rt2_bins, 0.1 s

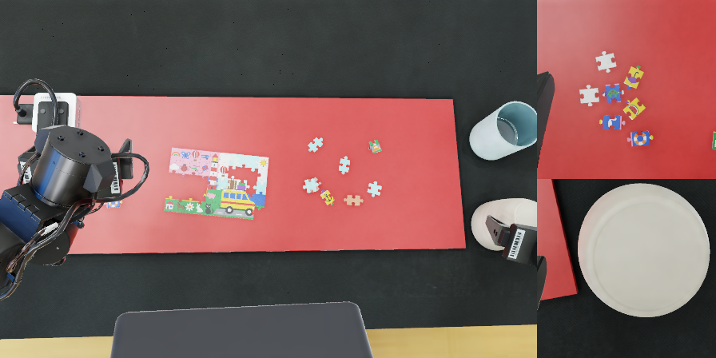R 217 -437 96, 47 -9 -88, -20 -98 -1, 93. L 331 159 168, 66 -3 -75, -3 -100 1, 95. Camera 150 -3 852, 19 -9 -98, -4 -100 8

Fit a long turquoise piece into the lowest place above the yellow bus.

0 126 129 137 128 129 129 0 128 128 128 128 128 128 0
